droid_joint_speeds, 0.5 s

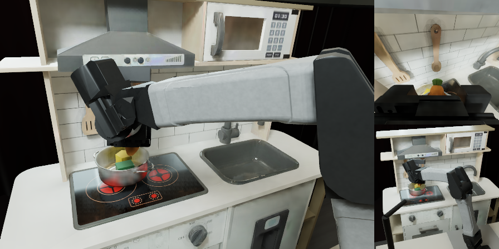R joints 34 110 94 -20 51 30, 479 183 97, 86 -36 -37, -39 -92 0, 34. Camera -23 300 355, 82 -41 -39, -43 -90 5

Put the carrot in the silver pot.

[0.04, 0.09, 0.10, -0.11, 0.00, 0.01, 1.00]
